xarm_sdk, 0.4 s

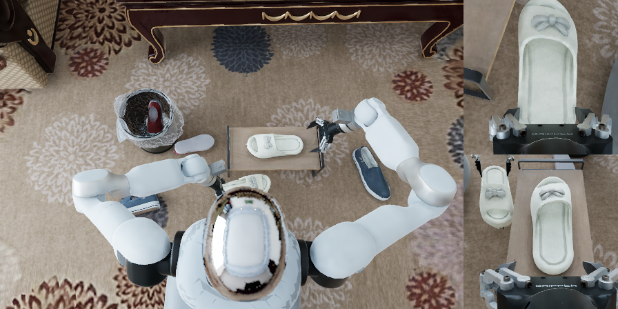R 464 -290 254, -5 51 -86, 100 7 -1, 100. L 270 34 104, -13 -39 -91, -93 -26 25, 81. Camera -4 26 1546, 30 0 -96, 2 -100 1
right.set_servo_cartesian([464.1, -289.7, 253.8, -179.0, -31.0, 93.5])
right.set_gripper_position(845)
left.set_servo_cartesian([270.0, 34.0, 103.6, 164.9, -19.5, -69.1])
left.set_gripper_position(680)

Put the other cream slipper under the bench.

right.set_servo_cartesian([472.7, -293.8, 256.2, -179.8, -30.1, 92.8])
right.set_gripper_position(849)
left.set_servo_cartesian([255.4, 31.1, 73.8, 165.9, -19.3, -66.8])
left.set_gripper_position(348)
